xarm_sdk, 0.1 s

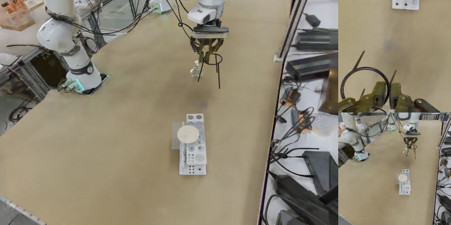R 663 112 213, -9 -3 -100, -92 -38 10, 7. Camera 884 -595 724, -35 56 -75, 90 41 -12
arm.set_servo_cartesian([662.8, 111.7, 213.2, 174.5, 0.5, -67.7])
arm.set_gripper_position(91)

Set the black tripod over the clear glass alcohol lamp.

arm.set_servo_cartesian([647.4, 127.5, 250.5, 174.4, 0.4, -67.8])
arm.set_gripper_position(0)
